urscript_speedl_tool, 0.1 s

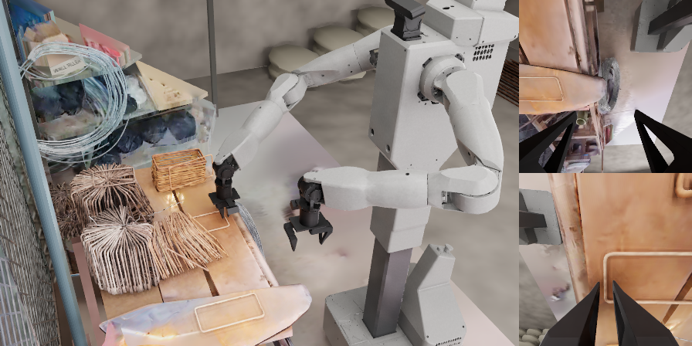R -129 1311 1642, 0 100 0, -93 1 -37, 20. L 145 1139 1283, 0 100 0, 95 0 31, 88. Base. Camera 1333, 0 56 83, 100 0 0

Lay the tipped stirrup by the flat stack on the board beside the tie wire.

speedl(in_tool([0.009, -0.007, -0.005, -0.01, 0.00, -0.04]), a=5) # right
rq_move(196) # right
speedl(in_tool([0.000, 0.000, 0.000, 0.00, 0.00, 0.00]), a=5) # left
rq_move(0) # left
set_base([0.000, 0.000, 0.00])
